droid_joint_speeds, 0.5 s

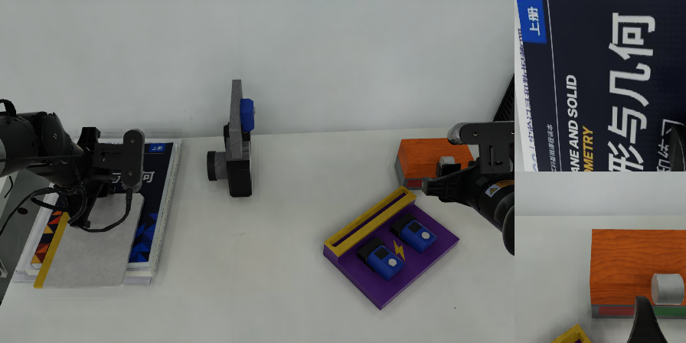R joints 12 103 -41 21 -30 -12, 443 -248 98, 87 0 -50, 0 -100 0, 40. L joints -1 108 -70 -4 30 94, 446 289 69, 43 -2 -90, -90 2 -43, 0. Camera 6 29 581, 67 3 -74, 0 -100 -4

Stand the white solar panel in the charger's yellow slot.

[0.00, 0.00, 0.00, 0.00, 0.00, 0.00, 0.59, 0.00, -0.07, -0.20, 0.03, 0.29, -0.04, 1.00]
